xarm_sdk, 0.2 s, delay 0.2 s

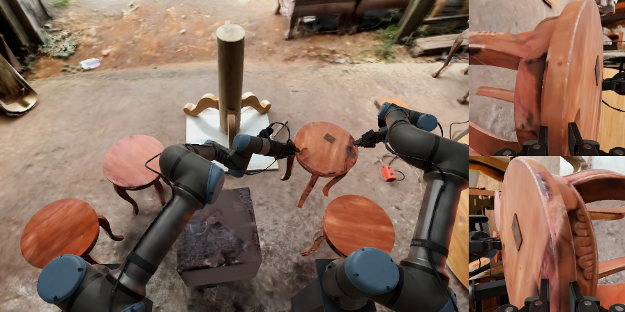R 642 -653 533, -7 90 -43, 5 -43 -90, 20. L 601 -352 534, 16 -89 -44, 6 -43 90, 21. Camera -161 -12 1646, 55 -4 -83, -3 -100 3
right.set_servo_cartesian([642.4, -652.6, 532.9, -115.7, -0.7, 4.9])
right.set_gripper_position(198)
left.set_servo_cartesian([600.8, -351.7, 533.5, 115.8, -0.7, 9.9])
left.set_gripper_position(205)

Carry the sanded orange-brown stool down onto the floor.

right.set_servo_cartesian([644.9, -659.6, 504.1, -115.6, -0.4, 5.1])
right.set_gripper_position(80)
left.set_servo_cartesian([605.1, -359.2, 505.3, 115.9, -0.7, 10.1])
left.set_gripper_position(81)
